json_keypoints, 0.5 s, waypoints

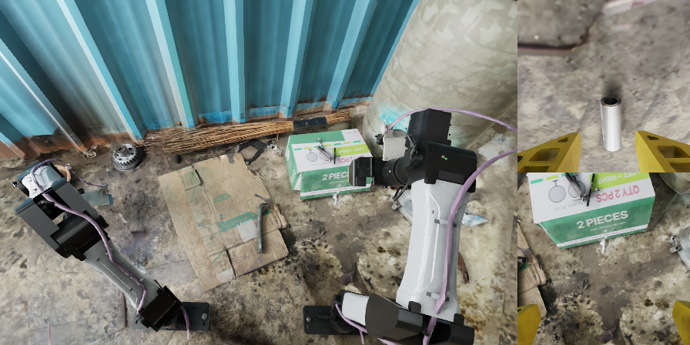R 276 -276 320, 50 -1 -87, 0 -100 1, 94. L 270 545 39, 2 -1 -100, -89 -46 -1, 38. Camera -92 15 855, 57 -1 -82, 2 -100 3
{"right": {"points": [216.2, -274.9, 424.2, 276.0, -218.5, 319.7, 275.8, -332.9, 320.5]}, "left": {"points": [267.8, 546.8, 158.6, 244.5, 531.8, 38.3, 295.5, 558.4, 38.9]}}

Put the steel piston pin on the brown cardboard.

{"left": {"points": [265.6, 549.8, 136.0, 242.9, 530.7, 16.1, 294.8, 557.5, 16.2]}}
